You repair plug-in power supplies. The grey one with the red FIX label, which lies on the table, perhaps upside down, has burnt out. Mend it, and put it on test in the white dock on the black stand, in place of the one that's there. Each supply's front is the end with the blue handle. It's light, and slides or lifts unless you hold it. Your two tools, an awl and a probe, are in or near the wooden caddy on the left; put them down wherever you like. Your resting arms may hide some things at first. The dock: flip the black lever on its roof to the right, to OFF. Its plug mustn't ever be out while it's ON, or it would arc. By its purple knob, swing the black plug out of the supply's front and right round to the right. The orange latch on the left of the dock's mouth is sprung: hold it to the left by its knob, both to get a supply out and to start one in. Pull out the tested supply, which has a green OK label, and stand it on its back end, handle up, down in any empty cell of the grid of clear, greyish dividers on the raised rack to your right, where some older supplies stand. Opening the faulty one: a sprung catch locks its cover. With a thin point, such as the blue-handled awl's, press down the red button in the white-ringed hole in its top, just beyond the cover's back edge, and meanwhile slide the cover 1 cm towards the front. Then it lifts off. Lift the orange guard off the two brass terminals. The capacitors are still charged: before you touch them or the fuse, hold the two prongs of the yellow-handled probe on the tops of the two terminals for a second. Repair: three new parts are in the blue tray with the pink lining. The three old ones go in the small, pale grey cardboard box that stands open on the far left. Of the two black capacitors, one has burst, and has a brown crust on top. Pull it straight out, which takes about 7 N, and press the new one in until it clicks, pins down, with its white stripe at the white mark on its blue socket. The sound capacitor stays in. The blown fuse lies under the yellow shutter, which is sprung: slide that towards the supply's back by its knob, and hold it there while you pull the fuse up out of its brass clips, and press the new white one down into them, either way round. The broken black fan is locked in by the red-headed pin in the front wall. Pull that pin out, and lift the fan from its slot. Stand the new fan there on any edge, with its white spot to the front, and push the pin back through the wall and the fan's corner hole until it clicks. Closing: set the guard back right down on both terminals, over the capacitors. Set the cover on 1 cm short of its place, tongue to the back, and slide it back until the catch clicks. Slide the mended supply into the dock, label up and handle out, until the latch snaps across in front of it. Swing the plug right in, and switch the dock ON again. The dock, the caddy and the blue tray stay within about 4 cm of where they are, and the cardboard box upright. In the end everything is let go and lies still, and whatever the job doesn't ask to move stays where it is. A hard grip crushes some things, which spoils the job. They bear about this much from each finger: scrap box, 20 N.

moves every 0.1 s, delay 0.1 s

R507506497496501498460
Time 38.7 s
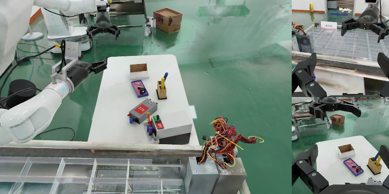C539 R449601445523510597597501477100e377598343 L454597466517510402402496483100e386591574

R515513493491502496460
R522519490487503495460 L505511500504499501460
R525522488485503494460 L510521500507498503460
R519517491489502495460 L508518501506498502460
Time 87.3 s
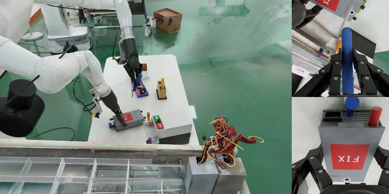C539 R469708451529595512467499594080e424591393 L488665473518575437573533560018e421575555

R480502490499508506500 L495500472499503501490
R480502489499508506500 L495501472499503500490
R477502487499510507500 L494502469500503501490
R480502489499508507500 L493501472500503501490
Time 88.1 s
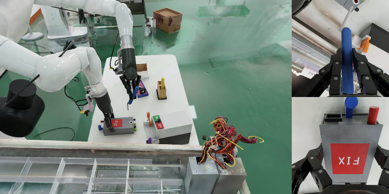C539 R455708442514599503493498600080e424590394 L483667448511574434577536553018e428578542

R485501492498506506490 L497514486
R485502493498506506504 L494514485
R489501496499503504500 L497509491
R493501498500501502490 L498508494
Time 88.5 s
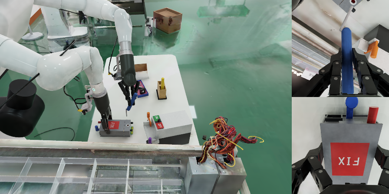C539 R451708439508600501501499600080e425589395 L482671442511574434577536553018e429581539

R495501499 L499509494
R496501500 L498509494
R497501500 L499508496
R497501500 L499507496
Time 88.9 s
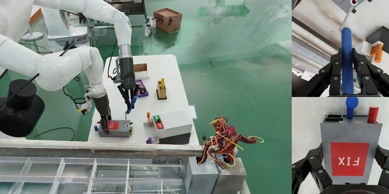C539 R451708439507600501502499600080e425589395 L482674439511574434577536553018e429583537

R497501500 L499507496
R497501500 L499507496
R497501500 L499506498
R497501500 L499504500
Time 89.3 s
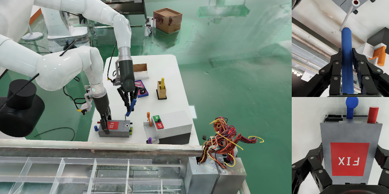C539 R451708439507600501502499600080e425589395 L481676437511574434577536553018e429584535

R497501500 L500502501
R497501500
R497501500
R497501500
R497501500
R497501500
R497501500
R497501500
R497501500
R497501500
R497501500
R497501500
R497501500 L504505498
R497501500 L506510497
R497501500 L502507495
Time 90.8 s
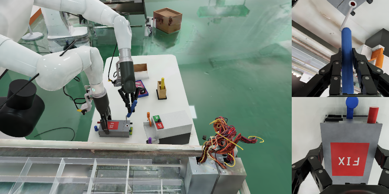C539 R451708439507600501502499600080e425589395 L482678437511575434577535553018e429585534

R497501500 L500506497
R497501500 L500506498
R497501500 L498507499
R497501500 L498506498
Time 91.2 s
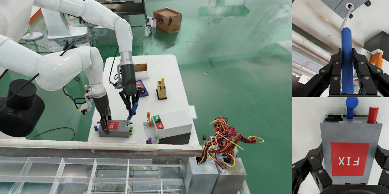C539 R451708439507600501502499600080e425589395 L483681436511575434577535553018e429587531

R497501500 L499508499
R497501500 L500508500
R497501500 L500505499
R497501500 L499502499
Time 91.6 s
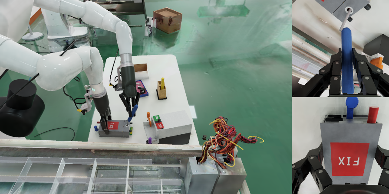C539 R451708439507600501502499600080e425589395 L483684436511575434577535553018e429588530

R497501500
R497501500
R497501500
R498501500
R498501500
R498501500
R498501500
R498501500
R498501500
R498501500
R498501500
R498501500
R495501500
R492501501
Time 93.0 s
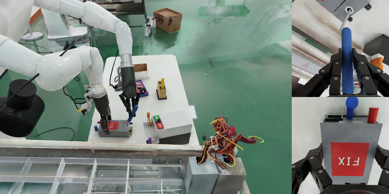C539 R450708439507600501502499600080e425590394 L483684436511574434577535553018e429589529

R493501500
R494501500
R493500500
R495500500
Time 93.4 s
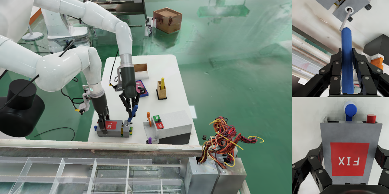C539 R447708439506600501502499600080e424590394 L483684436511574434577535553018e429589529

hold
hold
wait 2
L500490501
L500479501
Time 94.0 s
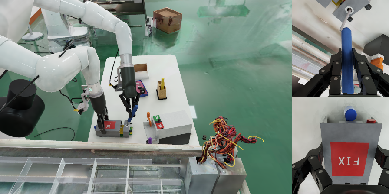C539 R446708439506600501502499600080e424590394 L482684436511574434577536553018e429588530

L503471500
L504471499
R501491499 L512487511
R501481499500500501490 L517501523500499497490
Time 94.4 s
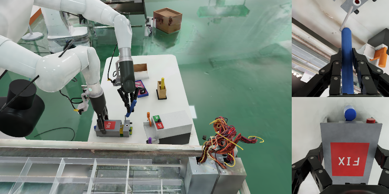C539 R446708439506600501502499600080e424589394 L482676437510575434577536552018e429584534

R502478500e508479499 L519509529501496498490
R503480502e508479499 L519508528500496497490
R501483502501499501490 L520507527500497497490
R502484497 L520508528501496497490
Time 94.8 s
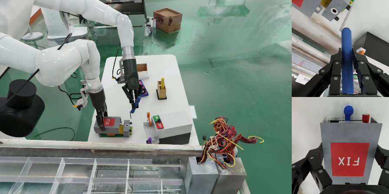C539 R446701439505600501501499600080e427583393 L487681449514576436577532555018e428585536

R503484493 L520507527500496497490
R504485491500501501490 L520508528500497497490
R506491482e501484486 L518506524500496498490
R509495472e498486477 L515503517500497498490
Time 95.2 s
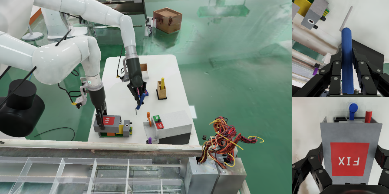C539 R447696435503600501501499600080e427579389 L493686461519576438576528558018e427587537

R509498466 L514502515
R509498468 L510499508496486509490
R509498468 L507494498492473519490
R510498468 L506494497492473520490
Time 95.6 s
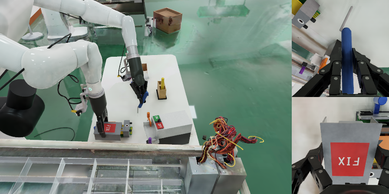C539 R450696421503600501501499600080e425576379 L495688466520577439563538568018e427587536

R508510476500501498490 L506497501492468525490
R507522482501501497490 L506495499490460530490
R502529492501500497490 L506494496489459531490e500496504
R502529497500501497490 L506496500489458532490
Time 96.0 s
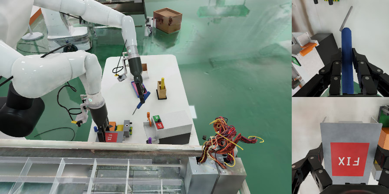C539 R453702412505600501501499600080e422579372 L495688466520577439500562579018e427587536

R501519503 L507495500489459531490
R501509502 L507494499489459531490
R503503503 L507495500490459531490
R501502503 L507495500490459531490
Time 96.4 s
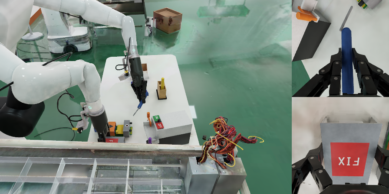C539 R453709411507600500502499600080e420584372 L494688466519577440427552543018e427586536

R501501503501500500519 L507494499489459530490
R501501503501500500519 L507495500489459531490
R501500502500500500515 L506496500489459531490
R501499502500500500505 L506495499490459531490
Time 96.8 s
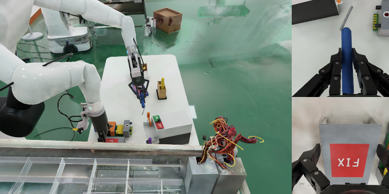C539 R453710411507600501502499600093e420584372 L495688466519577439402515488018e427586537

R501499502 L507504507495476514490
L508513516500492497490
R501488501 L504522523502494494490
R501477501500500501500 L505524525502493494490
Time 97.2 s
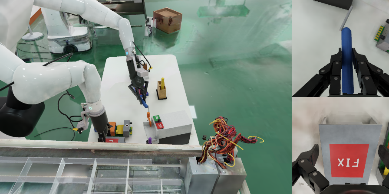C539 R453709411507600501502499600098e420583372 L495692469524577441413490452018e423588543

R502478501 L506518520501495495490
R501484514 L505518518501495495490
R499486528501500501500 L508519515501495494490
R500488528 L505516513501496496490
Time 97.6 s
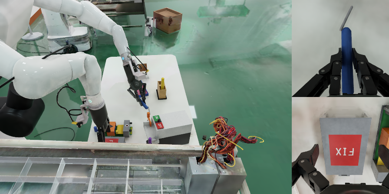C539 R453701415506600500503499600098e422579374 L495702477533577445416497446018e417594549

R501494527 L507510506500497498490
R500499531 L508509502
R500499539 L506512499
R499500523 L505506498
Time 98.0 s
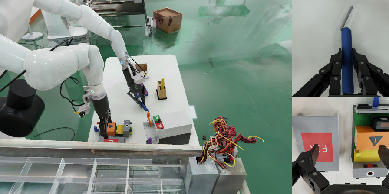C539 R453699427505600501503498600098e426579383 L495710480536577447417500445018e414599548

R499500524 L506501498
R500500530 L507501499
R499500526 L506501500
R499500509 L506498499499499499523
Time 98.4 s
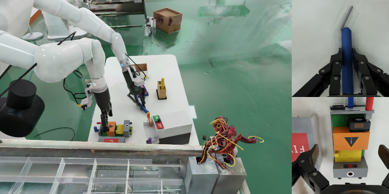C539 R453699438506600502502498600098e428579392 L495712479536577446417500444018e414601545

L504498500500499499523
L504498500500499500519
L506497503500500499505
L507497503
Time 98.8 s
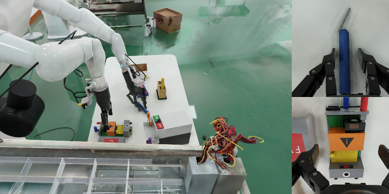C539 R452699439505600502502498600098e428579394 L494713478535576446417499444039e414601544

L504497500
L502498499
L498486506
L494473513
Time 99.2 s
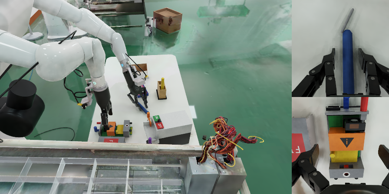C539 R452699439505600501502498600098e428579394 L495711479536576446417499444039e414600546

L496476516
L500477518505503496500
L503473518507506493500
L507471520507507491500e495478521
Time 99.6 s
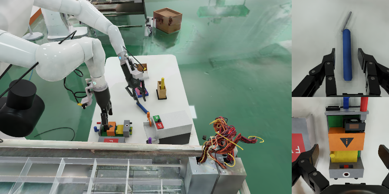C539 R452699439505600501502498600098e428579394 L493701484537577447416503446039e412592557

L508474522509507492500
L510473522511508491500
L511477517508507492500
L508481516507507493500
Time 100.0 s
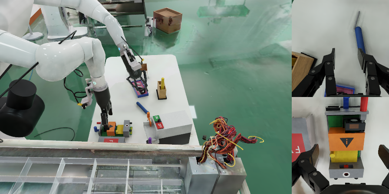C539 R452699439505600501502498600098e428579394 L497690492541578453412520456039e411582564

L506482514507506494500
L507482513507505494500
L506486511506505495500
L504492507504503497500
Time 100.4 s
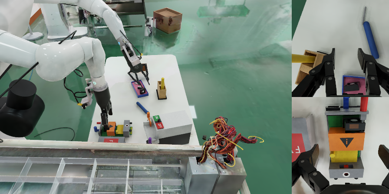C539 R452699439505600501502498600098e428579394 L499683497544579457411531465039e410576566

L502494506503502498500
L502493506503503498500e498498503
L504492507503503498500
L503494505503502498500
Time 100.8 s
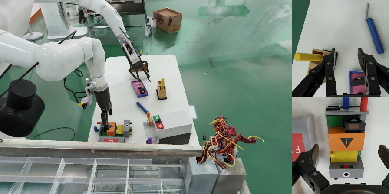C539 R452699439505600501502498600098e428579394 L500680499545579459411534470039e410574567

L503494506503502498500
L503494505503503498500
L502494506502502498500
L502496503
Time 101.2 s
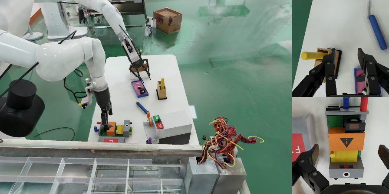C539 R452699439505600501502498600098e428579394 L501678501545580460411537474039e410572568

L502498502
L502499500
hold
hold
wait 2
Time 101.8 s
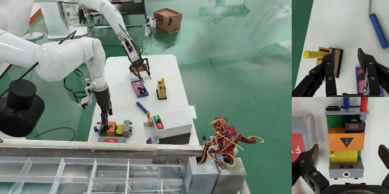C539 R452699439505600501502498600098e428580394 L501677502546580460411539475039e409572568

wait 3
R499511499500498499492 L500500500511519490500
R499522498499497498492 L499500500522538481500
R498526496499498499494 L498501501525541479500
R500523498 L499501501524541479500
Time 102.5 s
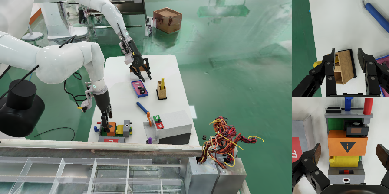C539 R452705439507600501500499600091e427583394 L501677502546579461419556518039e409572568

R500512500500499500471 L499501500524542479500
R499504500500499500471 L499502501524541479500
R500500500500500500479 L499502500524541479500
R500500500500500500493 L498502500525542479500
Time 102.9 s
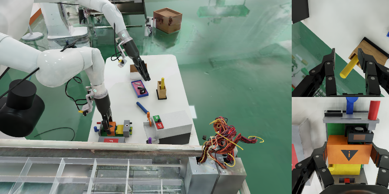C539 R452709439507600501499499600069e426586395 L502677503547579461472556578039e409573568

R500500500500500500493 L503502502517521487500
R500500500500500500493e498506501 L508503503509500495500
Re498506501 L515504503512496497500
L521506505515496498500
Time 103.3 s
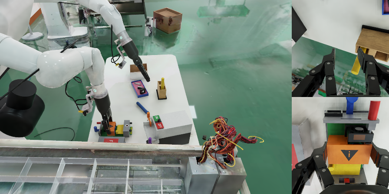C539 R452709439507600501499499600069e426587395 L504678504550580469498538593039e412573566

L521505503516496498500e528505468
L518505505516494499500e527508464
L515504502515493497500
L514503502513493495500
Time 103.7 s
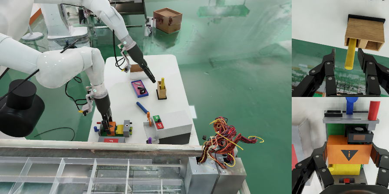C539 R452709439507600501499499600069e426587395 L512680507554584492488517598039e422574554

L507503500509497497500
L504503501507498496500
L506502504506496494500
L505504501506497495500
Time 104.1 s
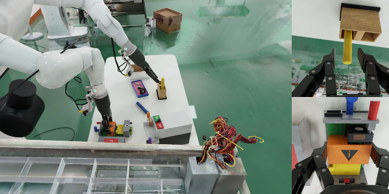C539 R452709439507600501499499600069e426587395 L516680508559581505482507598039e428577544

L504503500505498496500
L504503501504499496500
L505503503504499495500
L505503503504499495500
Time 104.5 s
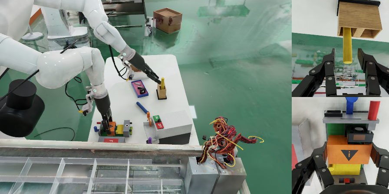C539 R452709439507600501499499600069e426587395 L519681509564575514478501598039e429582537

L502503500502500497500
hold
hold
hold
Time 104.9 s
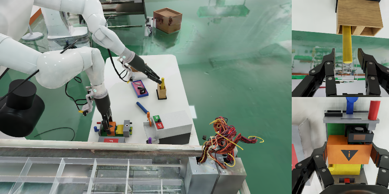C539 R452709439507600501499499600069e426587394 L520681509567572516478500597039e428585535

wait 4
R500490500 L506506501
R500481500 L512513502
R502473500 L514515503
R501470499 L514515501
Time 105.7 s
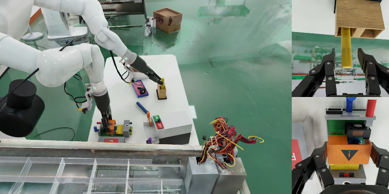C539 R452704438507600501499499600069e426584393 L523685510567572516478500597039e428586534

R502480484 L508509500500501500461
R502491470500501500490 L501504498500501500461
R502497464 L500501500500500500475
R504497467500502501490 L500500500500500501483
